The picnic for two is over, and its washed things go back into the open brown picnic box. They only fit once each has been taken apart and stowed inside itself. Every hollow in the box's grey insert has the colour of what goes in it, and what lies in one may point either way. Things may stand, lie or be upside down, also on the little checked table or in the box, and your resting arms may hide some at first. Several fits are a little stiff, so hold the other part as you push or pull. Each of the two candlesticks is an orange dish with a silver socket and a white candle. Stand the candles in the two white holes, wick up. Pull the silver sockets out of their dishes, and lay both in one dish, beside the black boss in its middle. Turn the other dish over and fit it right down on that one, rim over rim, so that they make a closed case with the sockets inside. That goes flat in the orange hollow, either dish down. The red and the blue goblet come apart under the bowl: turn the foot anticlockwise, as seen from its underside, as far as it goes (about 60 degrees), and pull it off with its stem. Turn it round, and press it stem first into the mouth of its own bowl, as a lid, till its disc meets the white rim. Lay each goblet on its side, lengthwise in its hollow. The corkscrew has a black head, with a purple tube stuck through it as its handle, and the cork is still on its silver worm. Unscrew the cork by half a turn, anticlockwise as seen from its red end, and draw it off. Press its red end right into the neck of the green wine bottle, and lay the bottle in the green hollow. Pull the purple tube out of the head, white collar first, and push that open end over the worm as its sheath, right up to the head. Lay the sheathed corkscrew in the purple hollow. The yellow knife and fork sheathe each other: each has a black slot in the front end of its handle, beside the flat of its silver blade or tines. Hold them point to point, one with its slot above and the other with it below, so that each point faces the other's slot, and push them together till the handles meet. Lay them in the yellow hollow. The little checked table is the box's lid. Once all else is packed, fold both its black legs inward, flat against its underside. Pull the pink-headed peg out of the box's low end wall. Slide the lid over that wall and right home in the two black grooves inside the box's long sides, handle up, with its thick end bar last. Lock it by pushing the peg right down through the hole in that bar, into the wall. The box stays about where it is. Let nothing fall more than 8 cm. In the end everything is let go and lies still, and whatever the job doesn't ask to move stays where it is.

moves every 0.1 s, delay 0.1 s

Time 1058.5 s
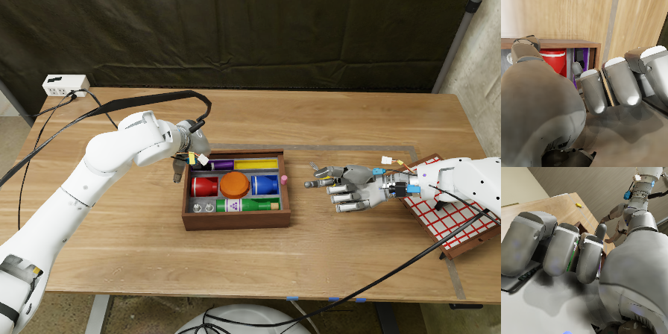C553 R537657364410465473537407498028e616613284 L459680387448585510547519586055e407634294

R505505505504501493500 L478500488502499501500e477494483
R506508506505502491500 L473500485504500501500e472492477
R508509508506503489500 L463501481504500503500
R505504505504502493500 L476503487
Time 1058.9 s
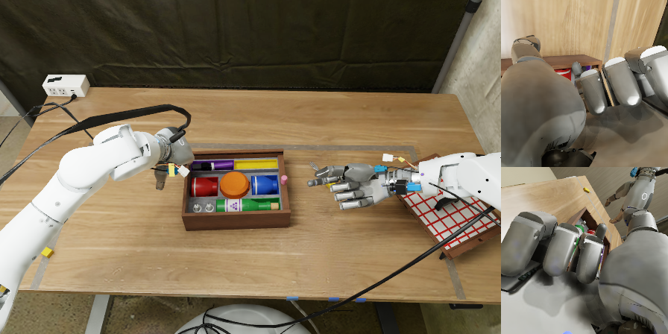C553 R539660366407476473527404492028e618611282 L451680383447584513547516587055e398632287

R505506504504501493500 L477503488502499501493
R506508506505502490500e502501494 L473502485503500501493
R507509508507503488500e503500493 L464503481503499502500
R504505504504502494500 L477503487
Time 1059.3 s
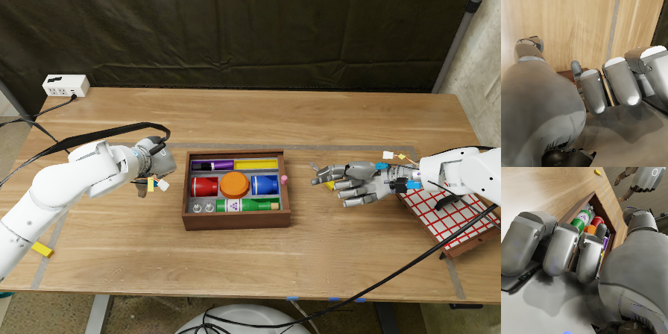C553 R541663369404492475512402483028e619610281 L439680377445582517546512588047e389629276

R504508502503501493505 L477505486502499501500
R507510505505502490505 L473505484503500501500
R507509507506502488500 L463507480503500503500
R507510507506502488500 L463508480503499503493
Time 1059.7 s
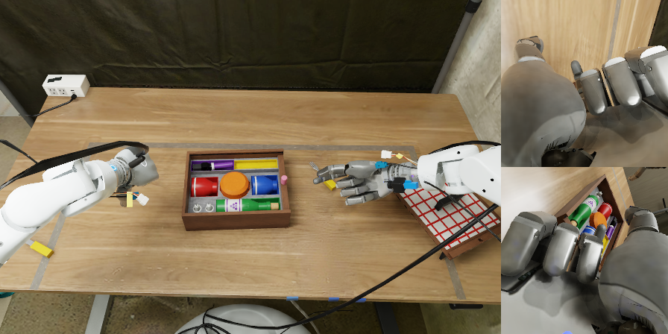C553 R543666372403506477500403477032e620609279 L430681372445581521546509588047e382624266

R506510507506502488500 L463510479503499502493
R507509507506503489500e501503494 L465511479502500502500
R507510506506503489500e501505494 L464512478502500503500
R506512505506502489500 L465513478502499503500e497495465
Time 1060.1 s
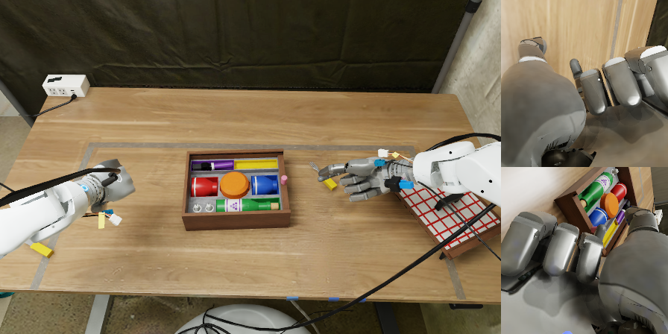C553 R546670375404524482483407468032e620608278 L417683366443578525546505589040e376615253

R503512504506502489500 L466514478502499502500e501506463
R504511505506502489500 L467516478502498500500
R505511505505502489500 L465515479502498501500
R507512506505502488500 L465516478502499501500
